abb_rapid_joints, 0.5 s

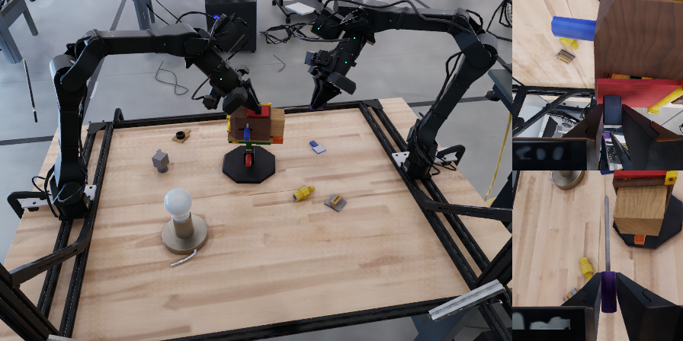R joints -35 80 73 -64 -35 -26, 90 -172 221, -30 55 -78, 94 4 -33, 11. L joints 21 108 98 -42 24 -161, 106 -24 218, -19 -66 -72, 98 -16 -10, 14. Camera -659 95 726, 72 -11 -69, -15 -99 0
T_ROB_R: MoveAbsJ [-34.9,80.5,73.1,-64.3,-34.7,-26.3], vmax, fine, tool0;
T_ROB_R: g_MoveTo 11.5;
T_ROB_L: MoveAbsJ [21.1,107.9,98.3,-42.2,24.4,-160.7], vmax, fine, tool0;
T_ROB_L: g_MoveTo 13.7;

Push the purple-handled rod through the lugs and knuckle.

T_ROB_R: MoveAbsJ [-38.5,82.2,72.8,-62.4,-34.9,-22.6], vmax, fine, tool0;
T_ROB_R: g_MoveTo 0.0;
T_ROB_L: g_MoveTo 0.0;
